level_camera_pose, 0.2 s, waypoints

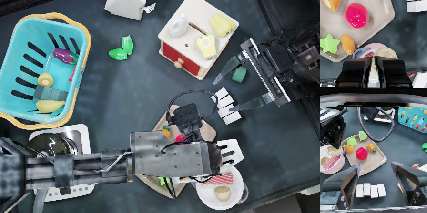R 146 553 123, -78 47 -40, -45 1 89, 61. L 107 603 -33, 21 97 -7, 93 -18 33, 1. Camera 707, 0 99 17, 100 0 0
R536638281422547460455501589061 L527651242521597493593482533001

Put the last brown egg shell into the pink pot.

R536638281422547460455501589062 L535650235527596492594475524000
